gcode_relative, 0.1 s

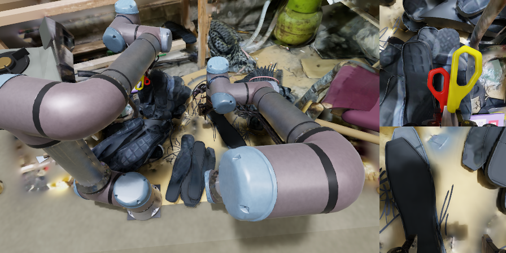R 339 -105 120, 0 -4 -100, -17 99 -4, 80. L 541 209 222, -1 0 -100, -3 100 0, 19. Camera -193 41 914, 52 -3 -85, -8 -100 -1

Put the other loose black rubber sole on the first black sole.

T1 G91 G1 X-20.1 Y13.8 Z-0.3 A0.4 B-0.1 C-4.4 S79.1
T2 G91 G1 X0.0 Y0.0 Z0.0 A0.0 B0.0 C0.0 S0.0
